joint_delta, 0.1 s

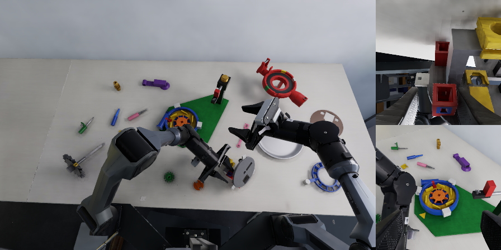R joints 0 71 -47 67 51 -91, 284 -115 278, 42 76 -50, 87 -49 -1, 79. L joints -44 129 -68 -81 63 -34, 160 -111 72, -49 -73 -47, 80 -59 9, 37. Camera -17 24 871, 42 2 -91, 5 -100 0

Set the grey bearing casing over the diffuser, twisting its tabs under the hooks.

R500500500500500500501 L498501493493494501501
